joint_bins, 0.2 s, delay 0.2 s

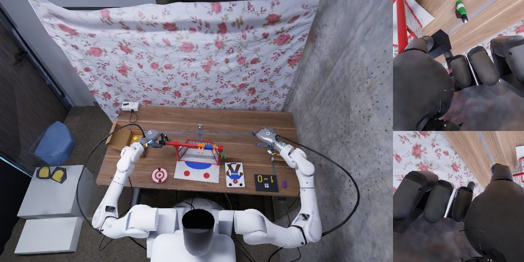R joints -73 -61 33 -107 -26 38 28, 519 -345 321, 41 13 -90, -86 -28 -43, 41, tips -43 -135 237, -42 -186 237, -13 -139 139, 5 -144 129, 24 -149 124. L joints 61 50 -8 -124 33 1 -41, 532 241 238, 13 -22 -97, 99 7 12, 18, tips -53 154 222, -53 181 224, -25 148 130, -6 152 122, 13 163 111. Camera -184 -19 1426, 56 3 -82, 3 -100 -1

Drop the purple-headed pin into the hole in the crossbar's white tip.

128 128 128 128 128 128 128 119 128 128 128 128 128 128 128 128 128 128 128 128 128 128 128 127 127 131 125 130 131 127 0 128 128 128 128 128 128 128 128 128 128 128 128 128 128 128
